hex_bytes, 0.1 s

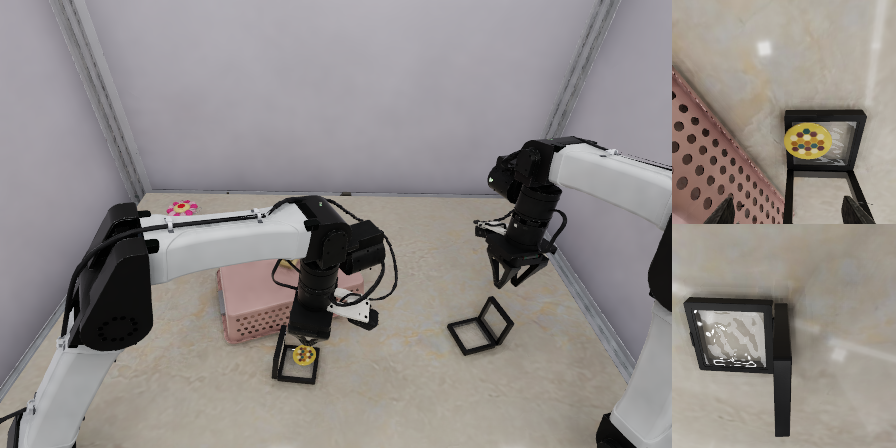R 329 515 464, -5 99 -15, 96 9 27, 34. L -34 560 393, -10 99 9, -12 7 -99, 62. Camera 650, 1 64 77, 100 -2 0

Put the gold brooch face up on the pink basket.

7F57FC8058067F37FDA498227F680280E7FE8095B0
